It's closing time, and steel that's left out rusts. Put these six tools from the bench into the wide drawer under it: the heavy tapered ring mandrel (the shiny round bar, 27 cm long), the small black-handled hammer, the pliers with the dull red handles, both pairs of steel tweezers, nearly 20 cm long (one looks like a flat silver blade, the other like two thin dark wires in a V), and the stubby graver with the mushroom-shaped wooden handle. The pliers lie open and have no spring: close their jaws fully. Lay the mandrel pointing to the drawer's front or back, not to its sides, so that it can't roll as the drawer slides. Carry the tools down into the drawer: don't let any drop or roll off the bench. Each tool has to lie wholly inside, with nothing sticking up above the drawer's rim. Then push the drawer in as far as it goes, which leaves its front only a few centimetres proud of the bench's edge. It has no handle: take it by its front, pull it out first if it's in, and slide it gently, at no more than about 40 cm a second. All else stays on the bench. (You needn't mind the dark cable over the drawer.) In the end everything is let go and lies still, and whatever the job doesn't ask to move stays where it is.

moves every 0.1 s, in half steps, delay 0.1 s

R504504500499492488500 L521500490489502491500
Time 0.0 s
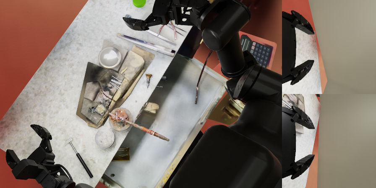C579 R483658358408526528529499596106e591683297 L388692251427527562565500576105e504689167

R508506501499482474500 L541502481478504481500
R511498507504480468500 L549486480476506479500e452488478
R513498510504480468500 L549486480476508479500e441484487
R512502503502478468500 L545486479476508481500
R511504505502478468500 L544486483478506481500
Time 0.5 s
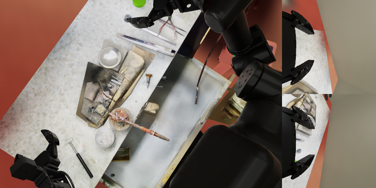C579 R486660358413547514512494599106e594671315 L399695245437552558568502573105e496686164

R511506505502478466500 L532484488484504486500
R511508505500478466500e519392579 L519486492489502491500
R513506506502478466500 L510494485489500493500e432460447
R515506512504480466500 L508498483489500491500e439460454
R513508506502480466500 L508496483491500493500e448464463
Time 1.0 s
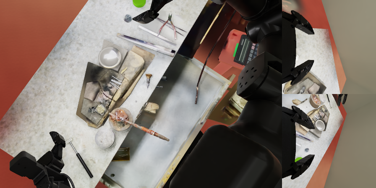C579 R489662358429571497490493599106e597647335 L407693244445565553571503570105e484681161

R513508506500480466500 L506496485491500493500
R515508506502478466500e482392532 L511500489491502493500
R515506508502478468500e469422524 L513500492491502491500
R517506510502480466500 L518500488487502488500e462468483
R513506506502478466500 L522502489485504488500e457458475
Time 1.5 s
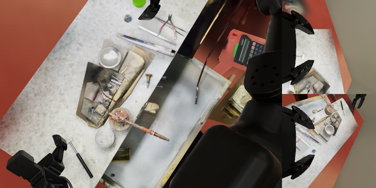C579 R493665359455588486470499595106e592624343 L411693240451573548572503569105e474674156

R510508499502476470500 L524502485484504486500
R514512500504476470500 L530504484482504486500
R526518503513476475500 L537502478478504481500e443418457
R534526504519472480500 L547502477474506479500e438406460
R544530505520470482500 L544502469470506478500
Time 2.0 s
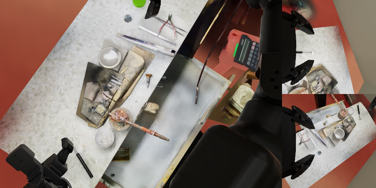C579 R498668359482597486450504587106e583620346 L420693237465586537575502566105e462660149

R544532503520472482500e527484497 L550502474473506477500
R528520501511484489500e518482498 L524500485483502488500
R524516503511486491500 L520500486485502490500e474448497
R526516505513484492500 L528500483484504486500e472438499
R528520499511482489500 L524498481483504488500
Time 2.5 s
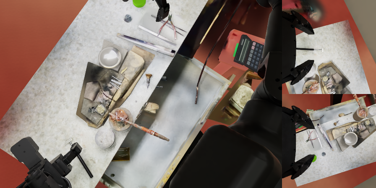C579 R506674361495600498435498576106e588618345 L430693232481596522578501563105e453645147

R518512500507490493500 L513500490489502493500
R510508499 L511500491491502493500e485466504
R504504498 L513500492491500493500e486462502
L511498489491500495500
L511500491493502495500
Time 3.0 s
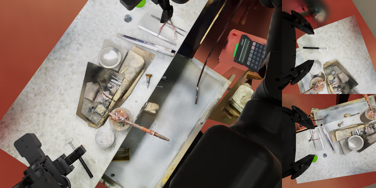C579 R509676361498600502430498572106e590617345 L435693229490599513579500561105e449635148

L511500493493502493500
Re502488500 L513500494493502493500e489468507
Re502486500 L509498495495502495500e489464505
R500494504 L501498494
hold
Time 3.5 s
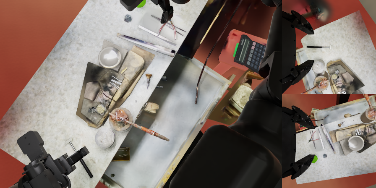C579 R509676361499600502430498572106e590616345 L438693228495600508580500559105e447630149

hold
hold
hold
hold
hold
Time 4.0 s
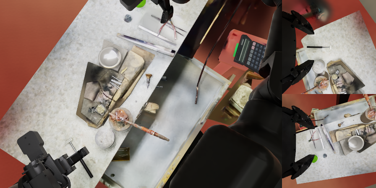C579 R509676360499600502430498572106e590616345 L438693227495600507580500560105e447630149

hold
R515520506500486500500
R531540512500472500500
R546554516498468498495
R546556516498466496495
